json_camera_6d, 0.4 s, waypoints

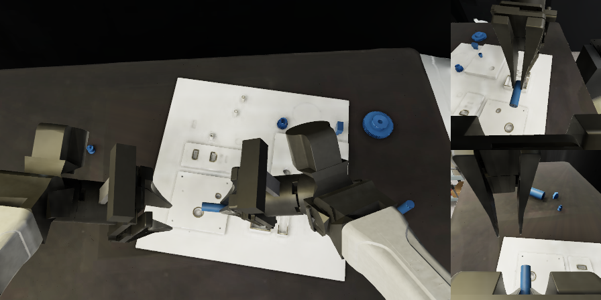R 3 95 638, -87 12 48, 9 -91 40, 10. L -97 107 619, 86 16 49, 7 91 -42, 34. Camera 735, 1 -42 -91
{"right": {"position": [0.003, 0.095, 0.638], "rotation": [-0.487, -0.387, -0.783, 0.091, -0.914, 0.395], "gripper": 0.010}, "left": {"position": [-0.097, 0.107, 0.619], "rotation": [0.511, -0.394, -0.764, 0.074, 0.905, -0.418], "gripper": 0.034}}

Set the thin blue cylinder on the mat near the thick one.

{"right": {"position": [-0.014, 0.107, 0.633], "rotation": [-0.493, -0.347, -0.798, -0.057, -0.902, 0.428], "gripper": 0.003}, "left": {"position": [-0.097, 0.107, 0.619], "rotation": [0.511, -0.394, -0.764, 0.074, 0.905, -0.418], "gripper": 0.034}}
